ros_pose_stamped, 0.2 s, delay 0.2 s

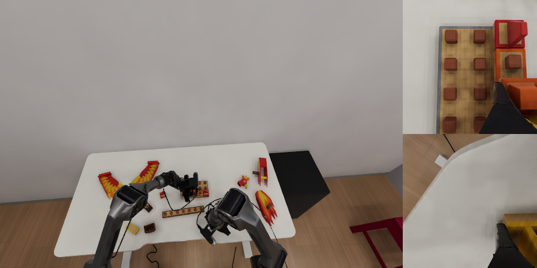R 197 -157 15, 17 -19 -97, 77 64 0, 31. L 362 -39 54, 0 -50 -87, -100 0 0, 31. Camera -61 -56 1073, 63 -4 -77, -8 -100 -1
right_pose: {position: {x: 0.1966, y: -0.1568, z: 0.0152}, orientation: {x: 0.420, y: 0.898, z: -0.053, w: 0.118}}
right_gripper: {position: 0.0308}
left_pose: {position: {x: 0.3624, y: -0.0387, z: 0.0536}, orientation: {x: 0.684, y: -0.683, z: 0.183, w: 0.181}}
left_gripper: {position: 0.0310}

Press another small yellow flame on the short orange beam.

right_gripper: {position: 0.0000}
left_pose: {position: {x: 0.3472, y: -0.0247, z: 0.0226}, orientation: {x: 0.684, y: -0.692, z: 0.150, w: 0.177}}
left_gripper: {position: 0.0000}
